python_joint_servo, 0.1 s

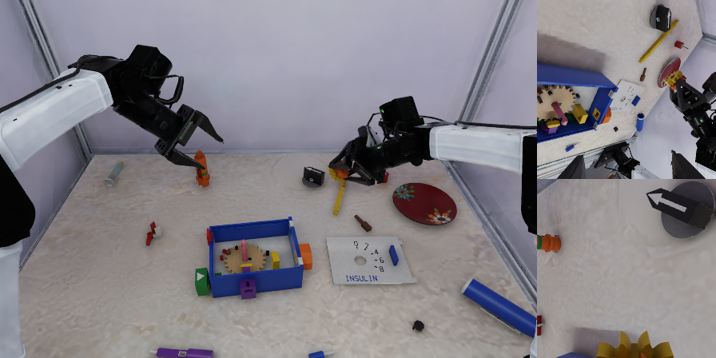R joints 17 116 90 -21 -28 39, 484 -159 146, 42 63 -65, 0 -72 -70, 47. L joints -23 115 118 -63 34 -68, 413 132 251, 16 -67 -72, 54 -56 64, 59. Camera -169 10 665, 77 0 -64, 0 -100 0
right.servo_j([0.288, 2.030, 1.568, -0.363, -0.491, 0.675])
right.gripper.move(0.047)
left.servo_j([-0.395, 2.015, 2.062, -1.102, 0.593, -1.184])
left.gripper.move(0.059)

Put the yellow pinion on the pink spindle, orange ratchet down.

right.servo_j([0.354, 1.997, 1.489, -0.081, -0.581, 0.802])
right.gripper.move(0.040)
left.servo_j([-0.333, 1.966, 1.950, -0.861, 0.772, -1.288])
